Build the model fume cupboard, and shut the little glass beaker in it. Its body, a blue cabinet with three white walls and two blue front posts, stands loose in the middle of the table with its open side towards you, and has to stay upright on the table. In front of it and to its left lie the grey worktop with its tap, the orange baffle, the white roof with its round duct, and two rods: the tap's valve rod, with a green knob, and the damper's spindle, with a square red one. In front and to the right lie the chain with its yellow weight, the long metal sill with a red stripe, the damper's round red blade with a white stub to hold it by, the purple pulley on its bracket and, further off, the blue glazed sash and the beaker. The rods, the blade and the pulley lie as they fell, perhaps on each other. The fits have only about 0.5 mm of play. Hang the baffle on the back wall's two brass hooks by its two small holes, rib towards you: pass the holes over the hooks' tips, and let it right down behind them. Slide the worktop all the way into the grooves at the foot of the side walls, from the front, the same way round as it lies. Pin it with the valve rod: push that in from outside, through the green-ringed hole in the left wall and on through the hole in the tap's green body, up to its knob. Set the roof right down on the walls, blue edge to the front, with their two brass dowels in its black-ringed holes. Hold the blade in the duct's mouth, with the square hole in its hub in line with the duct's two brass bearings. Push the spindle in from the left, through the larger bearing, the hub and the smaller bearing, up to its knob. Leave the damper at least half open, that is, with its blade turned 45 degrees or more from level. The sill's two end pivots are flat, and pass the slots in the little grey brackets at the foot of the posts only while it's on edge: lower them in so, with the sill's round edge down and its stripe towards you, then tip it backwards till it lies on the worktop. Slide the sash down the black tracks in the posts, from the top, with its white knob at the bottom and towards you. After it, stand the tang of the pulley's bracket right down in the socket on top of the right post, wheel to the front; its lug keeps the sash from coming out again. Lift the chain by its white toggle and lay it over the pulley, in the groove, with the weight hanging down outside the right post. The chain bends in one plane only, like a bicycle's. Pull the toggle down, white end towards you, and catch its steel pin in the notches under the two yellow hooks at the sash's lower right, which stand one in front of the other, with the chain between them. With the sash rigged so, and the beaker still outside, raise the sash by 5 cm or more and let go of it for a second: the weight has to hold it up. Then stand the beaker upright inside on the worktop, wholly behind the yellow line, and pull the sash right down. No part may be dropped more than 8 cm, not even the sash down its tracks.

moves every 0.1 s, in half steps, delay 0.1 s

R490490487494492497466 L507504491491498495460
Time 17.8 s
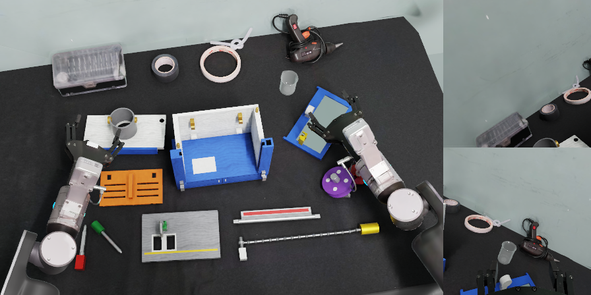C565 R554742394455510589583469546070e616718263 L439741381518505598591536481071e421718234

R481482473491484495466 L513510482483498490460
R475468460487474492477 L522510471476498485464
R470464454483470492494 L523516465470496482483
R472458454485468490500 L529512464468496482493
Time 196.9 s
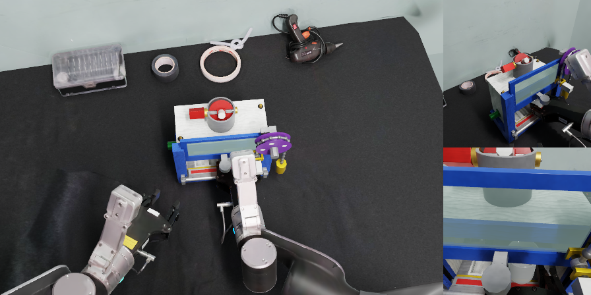C565 R507756372485534593599500515035e589725274 L476737341544540580588500452031e392671239

R498498518
R498502512
R498508512
R498508514
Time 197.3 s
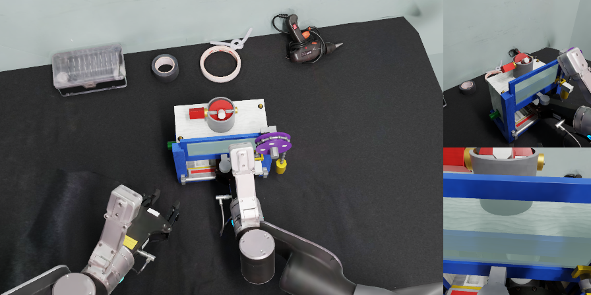C565 R507756375486534593599500515035e588724275 L476737341544540580588500452031e392671239

R498504512
R499508508
R499510506
R499508504
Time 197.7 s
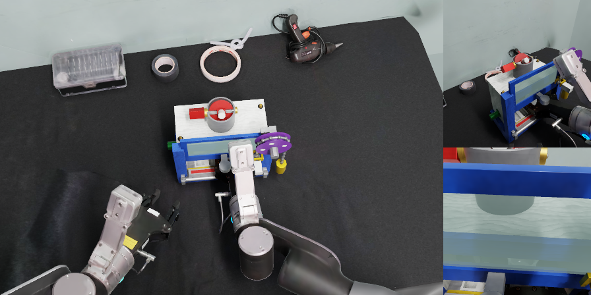C565 R506758377486534593599501515035e586724276 L476737341544540580588500452031e392671239

hold
hold
hold
R500500500502500500514
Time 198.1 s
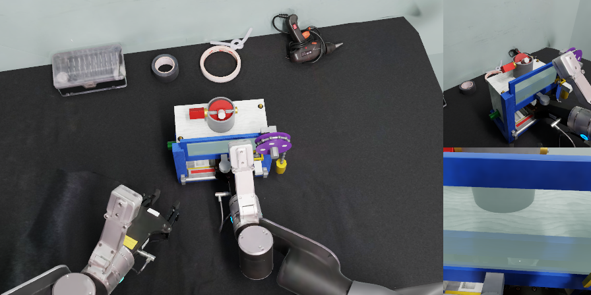C565 R506759377486534593599501515035e586724276 L476737341544540580588500452031e392671239

R500500500500500500512
R500500500500500500508
hold
hold
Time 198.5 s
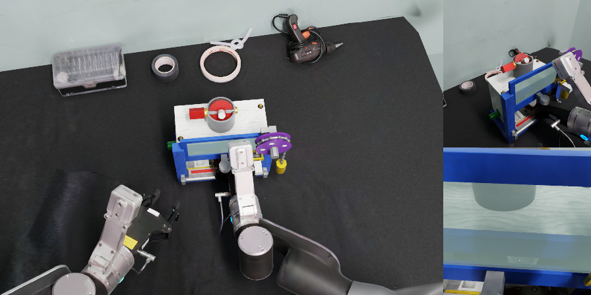C565 R506759377486534593599501515046e586724276 L476737341544540580588500452031e392671239

hold
R502496482
R507494465
R509498451
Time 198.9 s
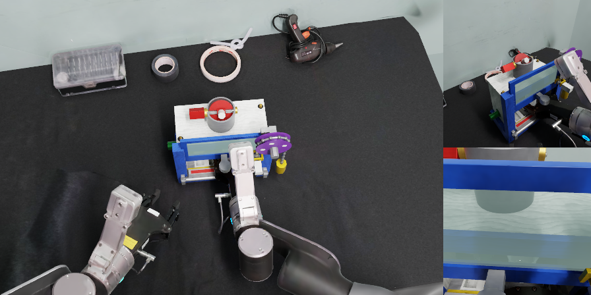C565 R506758375486533593599501515046e587724275 L476737341544540580588500452031e392671239

R509498447
R511494437 L515498508500500500469
R512492427 L530494516500498500469
R510498443 L530494514500500500479
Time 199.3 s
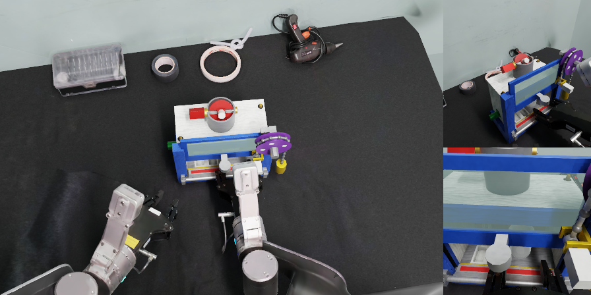C565 R508756364486533593599501515046e591726270 L477737342543541581588500453012e392672241

R517496448 L544490520502498502500
R532490444e535506450 L555488530
R530492445e533506446 L565484527500500500500
R544494457 L559486530500496500500
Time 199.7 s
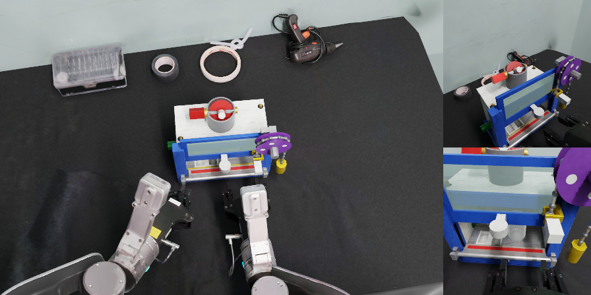C565 R512753354485533593599501515046e598726263 L486735346541541582589501455000e396676251

R561488468 L564484535500496500500
R564490474 L562484531498498500500
R559492478 L551492529
R555490481e546484462 L541498528498498500500e533526537
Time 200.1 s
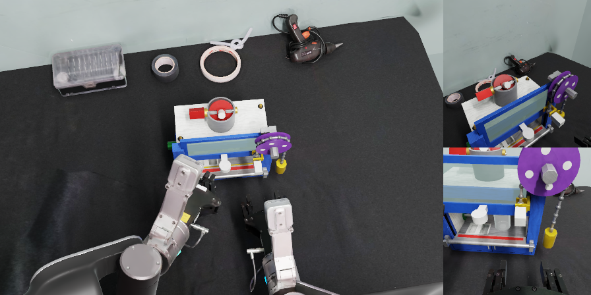C565 R522751348485533593599501515046e607724257 L497733352538542582591501457000e402680263

R551490485e540484461 L533502525e530524530
R543496484 L528502518498498498500
R527498492 L517504510
R521498493 L511508510
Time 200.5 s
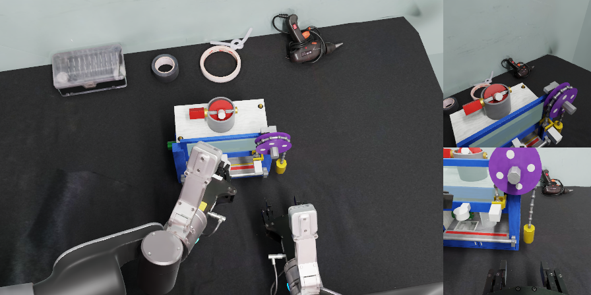C565 R531749345486533593599501515046e615721252 L503733356537543582591501459000e407683269

R519498492 L507512511
R519498492 L507514509
R517498494e511494481 L507512507
R517498494e511494481 L505512507
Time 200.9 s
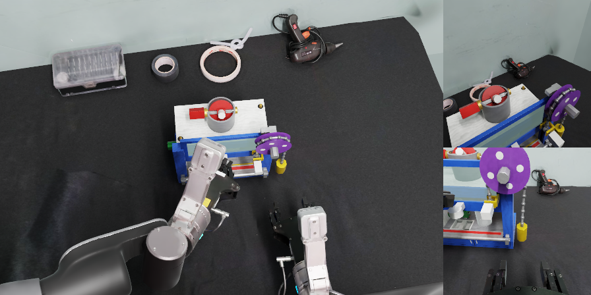C565 R534748344486533593599501515046e618719250 L504734359537543583591501459000e409684270

R517500494 L505512507
R517500494 L505512505
R513500496 L506510503
R506502497 L506508501
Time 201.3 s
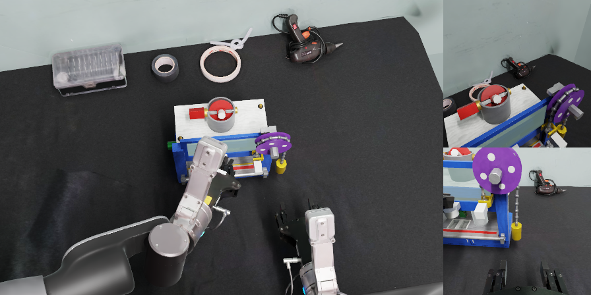C565 R537748343486533593599501515046e620718248 L504736360537543583591501459000e410685271

L504506499
L504504499
L502502498
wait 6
L500514500
L500526498
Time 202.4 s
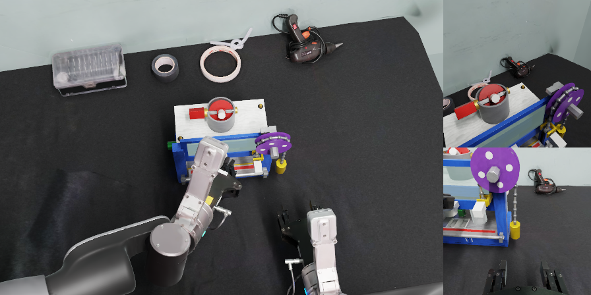C565 R538748343486534593599501515046e621718248 L505737360537543582591500459000e411686271

L500546498
L500552498
L499548496
L498536498
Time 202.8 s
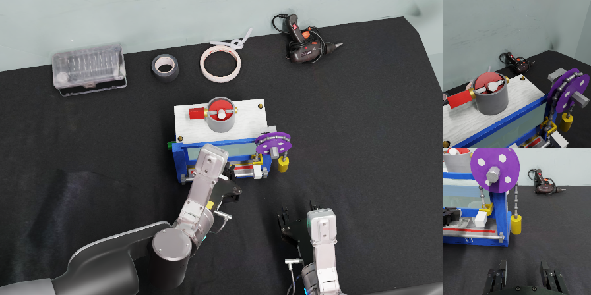C565 R538748343486534593599501515046e621718248 L505743360537543582591500459000e412688271

L500530500
L500528498
L500524498
L500520498
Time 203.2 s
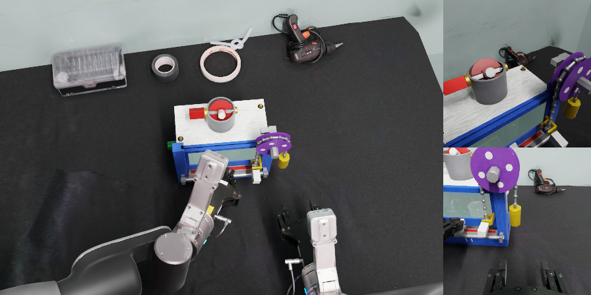C565 R538748343486534593599501515046e621718248 L505750360537543582591500459000e413690271

L498514500
L500512500
L500514500
L500516498
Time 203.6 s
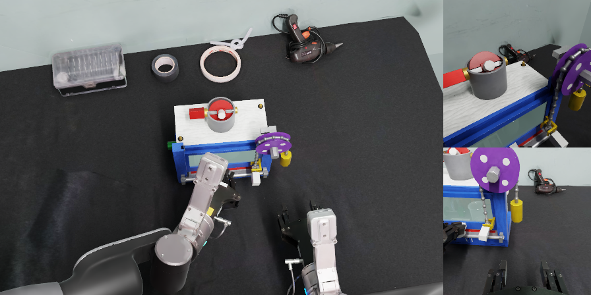C565 R538748343486534593599501515046e621718248 L505752360537543582591500459000e414691271

L500514498
L500506500
hold
L498504498
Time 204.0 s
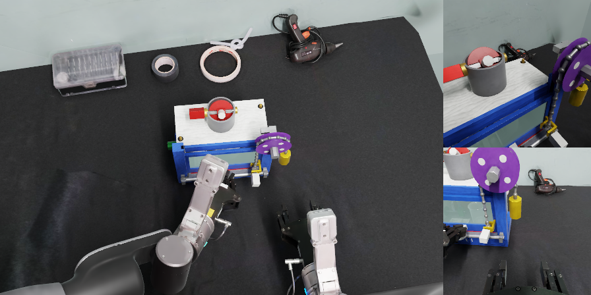C565 R538748343486534593599501515046e621718248 L505754360537543582591500459000e414692271

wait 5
L493488489498500502530
L487474480498500502530
L476464467500500500524
L471462462502498498507
L471468464
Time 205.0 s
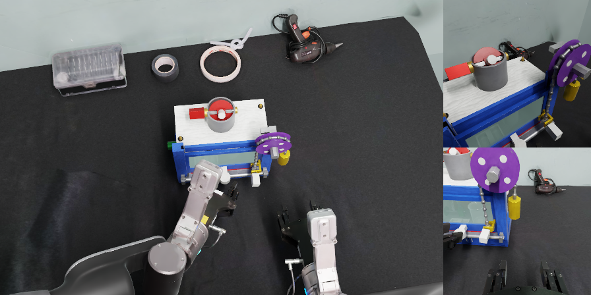C565 R538748343486534593599501515046e621718248 L502751354537545582591500459028e410689268

L480474471
L483476478
L486478484
L487480488
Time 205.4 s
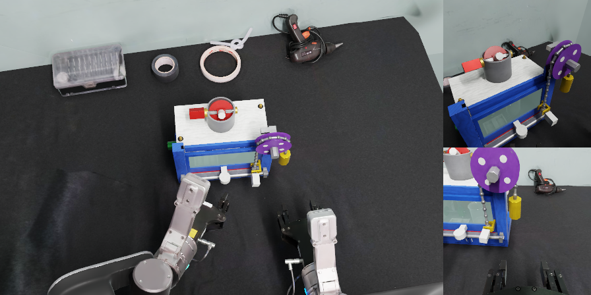C565 R538748343486534593599501515046e621718248 L498748348537545582591500459029e405687263

L491484491
L491486493
L493484493
L493484495
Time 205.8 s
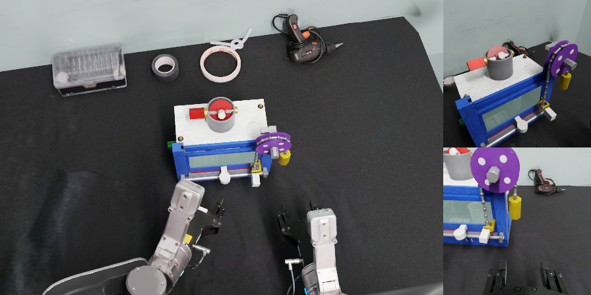C565 R538748343486534593599501515046e621718248 L495746345537545582591500459029e403685260

L493484495
L494488499
L500490502
L501490504
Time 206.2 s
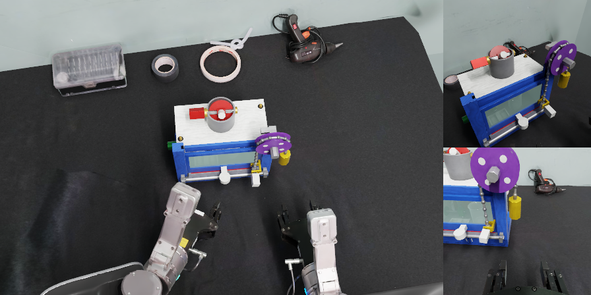C565 R538748343486534593599501515046e621718248 L494745343537545582591500459029e401684258

L501490504
L501490504
L501490506
L499492504
L499494504
L500496502
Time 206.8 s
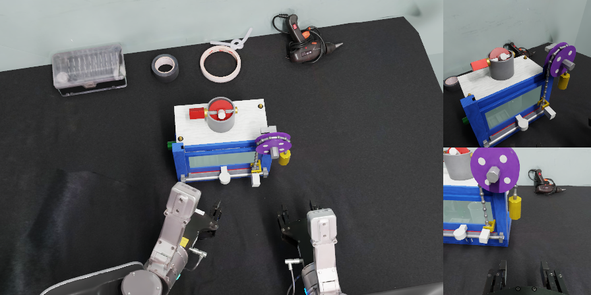C565 R538748343486534593599501515046e621718248 L494744344537544582591500459029e401684258

hold
hold
hold
hold
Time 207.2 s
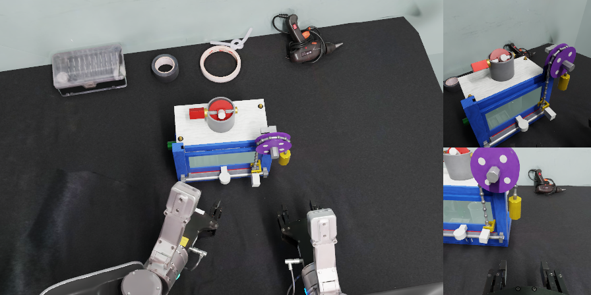C565 R538748343486534593599501515046e621718248 L494744344537544582591500459029e401684258

hold
hold
hold
hold
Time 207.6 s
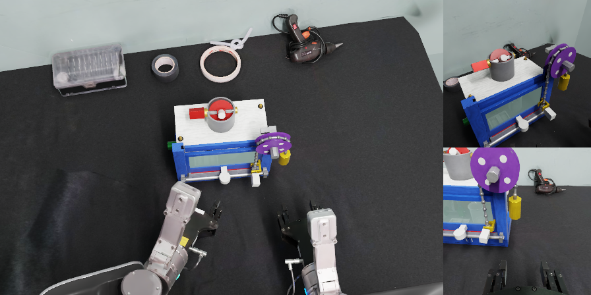C565 R538748343486534593599501515046e621718248 L494744344537544582591500459029e401684258

hold
hold
hold
hold
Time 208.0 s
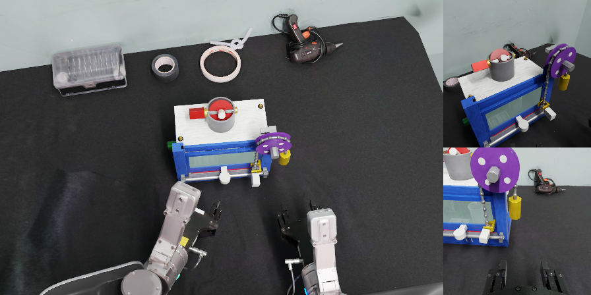C565 R538748343486534593599501515046e621718248 L494744344537544582591500459029e401684258

done
